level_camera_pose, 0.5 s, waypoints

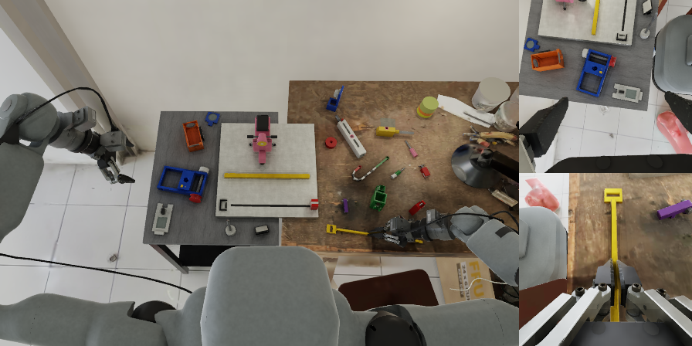R 339 1217 323, -71 70 11, 15 -1 99, 8. L -344 930 436, 39 92 7, 17 0 -99, 100. Camera 1229, -1 91 40, 100 1 0
R585804331429570511515499599008 L414732359539592507517500401100

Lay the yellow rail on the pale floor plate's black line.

R584804331429570511515499599000 L414733359
